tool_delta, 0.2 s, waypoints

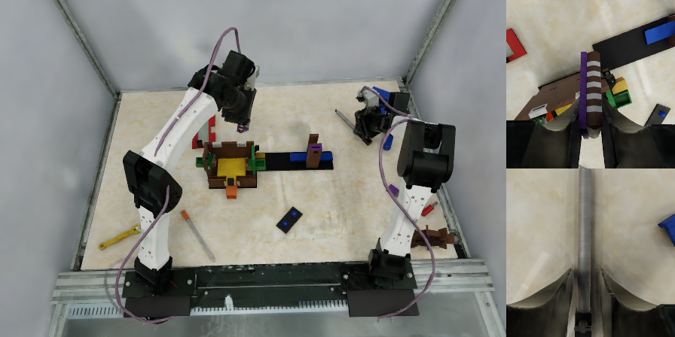R 337 940 713, -40 64 66, 85 -1 53, 28. L -56 737 595, 23 85 47, 94 -7 -33, 16. Camera 963, -3 86 51, 100 4 0

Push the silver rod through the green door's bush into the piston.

R500499505500498503499 L500500500500499501484
